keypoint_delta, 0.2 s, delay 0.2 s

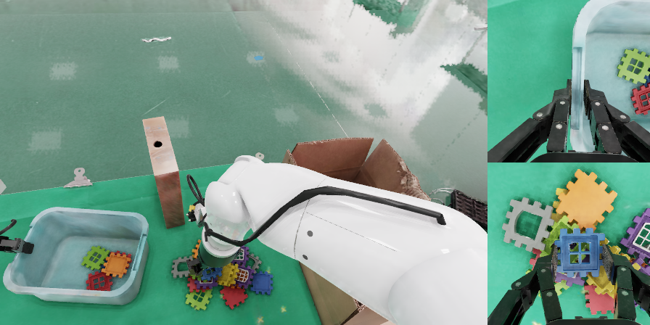R -12 715 256, -9 99 12, 92 4 39, 50. L -408 637 255, 7 95 31, 100 -7 -3, 13. Camera 745, 8 77 64, 100 -10 0

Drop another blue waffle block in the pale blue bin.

R501496498508500504492499497 L500500500490501500510499500
